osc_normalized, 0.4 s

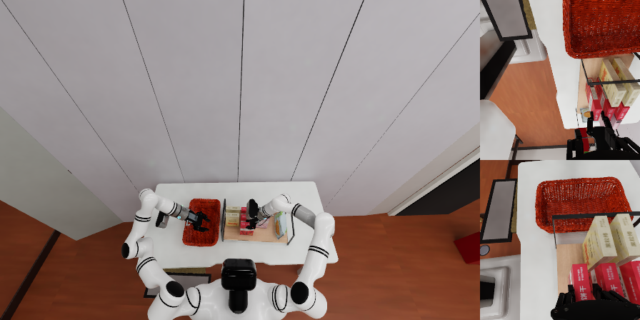R 380 -68 196, 2 42 -91, 100 -6 -1, 32. L 317 147 349, -5 -64 -77, 100 -8 0, 39. Camera -67 15 1344, 62 -3 -78, -1 -100 3

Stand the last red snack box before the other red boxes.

[-0.080, -0.203, 0.407, 0.000, 0.000, 0.000, -0.01, 0.000, 0.000, 0.000, 0.000, 0.000, 0.000, -0.29]
